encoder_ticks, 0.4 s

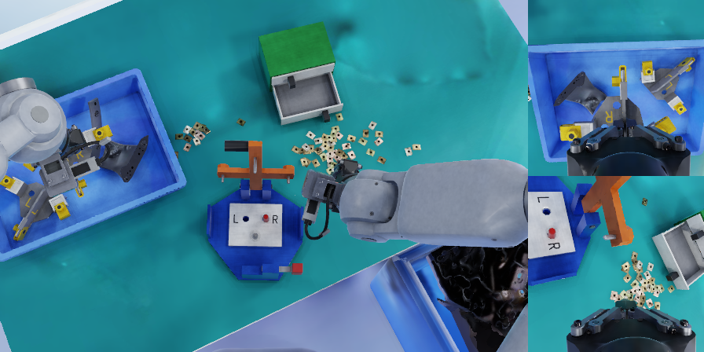R joints -127 -61 63 116 87 -30 17, 465 -129 73, 43 9 -90, 88 -25 40, 0. L joints 115 35 -66 -103 13 -21 56, 487 341 159, 19 13 -97, -39 92 5, 4. Camera 115 3 1254, 29 0 -96, -2 -100 0
607,1357,2760,3367,3042,1703,2244,0,3355,2444,1296,876,2194,1805,2684,4

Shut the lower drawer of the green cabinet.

577,1344,2765,3324,3163,1776,2313,0,3451,2483,1289,1088,2087,1722,2645,0
